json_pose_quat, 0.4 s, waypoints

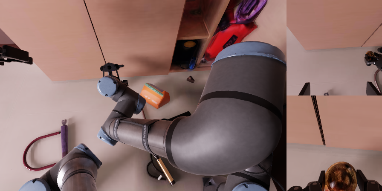R 528 161 49, 56 10 -82, 18 -98 0, 53. L 373 384 408, 47 -2 -88, 1 -100 3, 88. Camera 72 -8 754, 48 2 -88, 1 -100 -1
{"right": {"position": [0.528, 0.161, 0.049], "rotation": [0.027, -0.950, -0.085, -0.299], "gripper": 0.053}, "left": {"position": [0.373, 0.384, 0.408], "rotation": [0.013, 0.970, 0.009, 0.243], "gripper": 0.088}}

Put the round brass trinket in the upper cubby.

{"right": {"position": [0.545, 0.037, 0.137], "rotation": [0.064, -0.938, -0.052, -0.338], "gripper": 0.014}}
